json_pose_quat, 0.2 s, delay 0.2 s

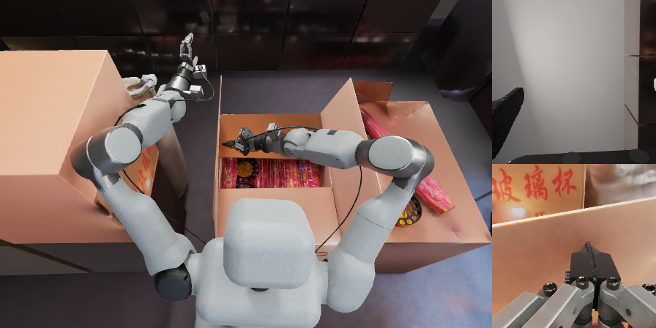R 493 145 983, 21 88 -42, 97 -23 0, 0. L 795 277 1198, 99 -9 9, 8 -1 -100, 100. Camera -105 34 1861, 51 2 -86, 6 -100 1
{"right": {"position": [0.493, 0.145, 0.983], "rotation": [0.334, -0.662, -0.523, -0.421], "gripper": 0.000}, "left": {"position": [0.795, 0.277, 1.198], "rotation": [0.496, -0.457, 0.498, -0.545], "gripper": 0.100}}

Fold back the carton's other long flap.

{"right": {"position": [0.483, 0.197, 0.971], "rotation": [0.357, -0.643, -0.513, -0.444]}}
